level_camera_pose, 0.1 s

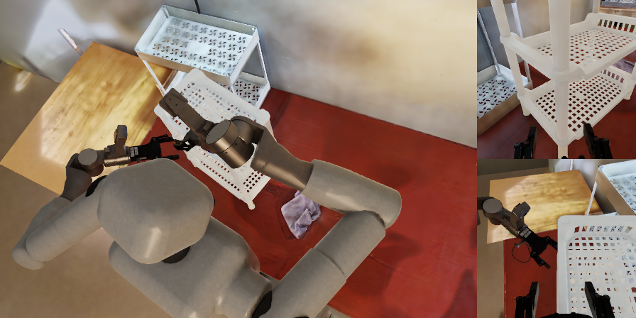R -318 871 529, -60 61 51, 65 1 76, 61. L -444 1101 617, 95 26 20, 20 1 -98, 61. Camera 1240, -18 88 44, 98 20 0
R420718382440561551565501576061 L389775404595526520520501402061

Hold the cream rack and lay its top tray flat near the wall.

R422721383441562551566500575048 L393776404595526518519500402048
